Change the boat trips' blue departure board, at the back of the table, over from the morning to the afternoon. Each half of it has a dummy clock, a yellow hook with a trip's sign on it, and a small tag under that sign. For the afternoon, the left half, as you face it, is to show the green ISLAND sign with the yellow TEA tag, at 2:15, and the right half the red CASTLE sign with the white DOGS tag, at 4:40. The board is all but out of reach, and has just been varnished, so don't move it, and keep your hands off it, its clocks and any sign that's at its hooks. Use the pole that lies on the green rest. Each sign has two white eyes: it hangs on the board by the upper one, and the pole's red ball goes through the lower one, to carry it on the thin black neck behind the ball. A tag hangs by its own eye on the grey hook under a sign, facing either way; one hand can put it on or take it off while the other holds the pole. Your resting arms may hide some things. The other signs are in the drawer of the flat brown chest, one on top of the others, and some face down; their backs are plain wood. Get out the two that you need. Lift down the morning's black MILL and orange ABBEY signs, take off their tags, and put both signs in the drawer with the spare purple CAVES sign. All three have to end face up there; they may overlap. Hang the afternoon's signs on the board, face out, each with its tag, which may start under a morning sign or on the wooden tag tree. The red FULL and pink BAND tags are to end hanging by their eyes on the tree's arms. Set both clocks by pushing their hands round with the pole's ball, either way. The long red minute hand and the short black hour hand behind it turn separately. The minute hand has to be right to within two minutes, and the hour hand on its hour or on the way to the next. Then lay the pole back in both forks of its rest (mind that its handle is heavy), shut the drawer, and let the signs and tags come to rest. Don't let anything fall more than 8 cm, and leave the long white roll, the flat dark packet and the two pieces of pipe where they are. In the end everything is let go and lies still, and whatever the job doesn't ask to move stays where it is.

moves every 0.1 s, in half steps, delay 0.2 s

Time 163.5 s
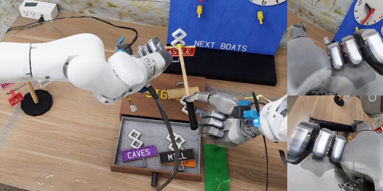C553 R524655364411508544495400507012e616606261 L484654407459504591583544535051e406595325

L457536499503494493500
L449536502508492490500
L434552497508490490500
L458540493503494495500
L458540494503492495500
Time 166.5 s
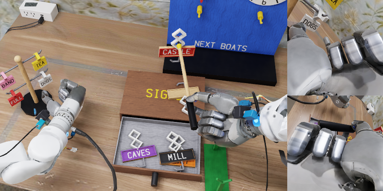C553 R524655364411508544495400507012e616606261 L427698409432500573573501568052e389624302

L498508500
L502504500
hold
L504500501
L504500501
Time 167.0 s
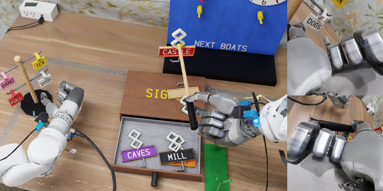C553 R524655364411508544495400507012e616606261 L426700409431500573573500569052e390625302

L504498501
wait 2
L490500512
L482498522
L479498525
L484496520
L487496517
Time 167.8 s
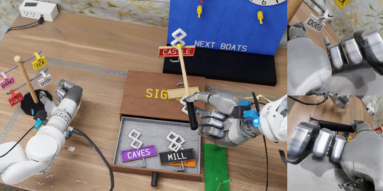C553 R524655364411508544495400507012e616606261 L424700412431500573573500569052e390625302

L489496515
L491496514
L491496514
L491496514
L492496512
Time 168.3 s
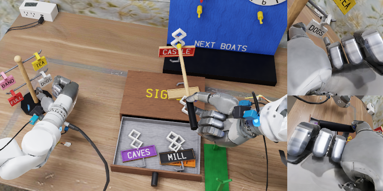C553 R524655364411508544495400507012e616606261 L421700414431500573573500569052e391625302

L495496507
L499498504
L500498502
hold
hold
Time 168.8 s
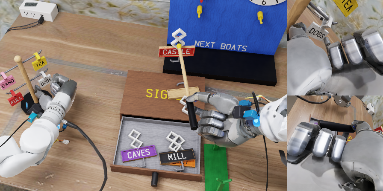C553 R524655364411508544495400507012e616606261 L420700416431500573573500569052e391625303

hold
hold
L500498502500500500480
L500498502500500500480
L500500500500500500494
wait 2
